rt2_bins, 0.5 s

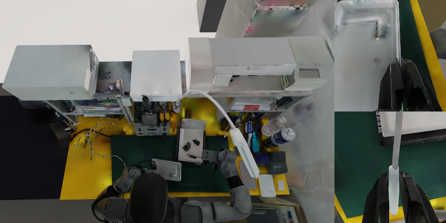R 227 -270 100, 2 18 -98, 98 -19 -1, 11. L 131 -9 69, -6 -80 -60, -100 6 2, 2. Camera 65 -36 1097, 39 1 -92, 6 -100 1

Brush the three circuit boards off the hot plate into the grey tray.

0 155 118 133 113 137 152 255 127 70 121 129 129 138 255
